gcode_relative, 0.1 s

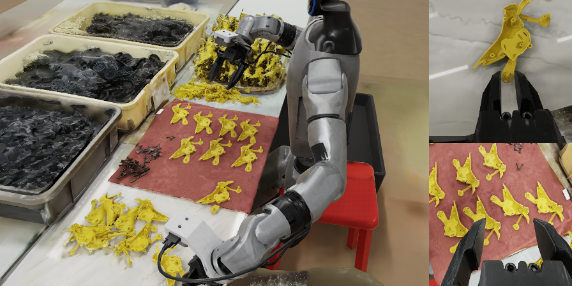R 254 -148 122, 36 61 -70, 89 -46 5, 57. L 196 410 27, 56 -20 -80, -31 -95 2, 16. Camera 51 863 687, 17 -78 -60, -98 -21 0

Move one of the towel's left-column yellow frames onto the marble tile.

T1 G91 G1 X2.4 Y2.2 Z-2.4 A-0.9 B0.5 C1.4 S56.1
T2 G91 G1 X0.2 Y0.3 Z-5.0 A0.1 B0.0 C1.0 S0.0
